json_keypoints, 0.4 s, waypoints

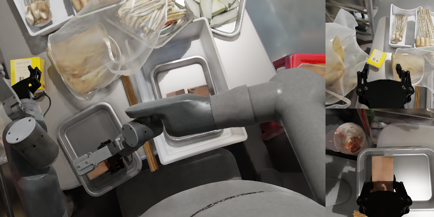R 249 191 54, -12 53 -84, 98 22 0, 44. L 473 306 282, 73 22 -64, 29 -96 0, 69. Camera 175 42 1088, 17 -5 -98, -29 -96 0
{"right": {"points": [263.0, 127.5, 154.5, 217.2, 184.3, 53.9, 279.9, 198.4, 53.8]}, "left": {"points": [385.0, 279.0, 358.9, 485.8, 263.5, 281.6, 459.7, 348.4, 281.5]}}

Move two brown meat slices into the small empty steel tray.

{"right": {"points": [261.1, 126.7, 122.3, 216.0, 182.8, 21.6, 275.2, 197.0, 21.4]}, "left": {"points": [384.9, 279.3, 358.9, 485.8, 263.4, 281.6, 459.6, 348.8, 281.5]}}
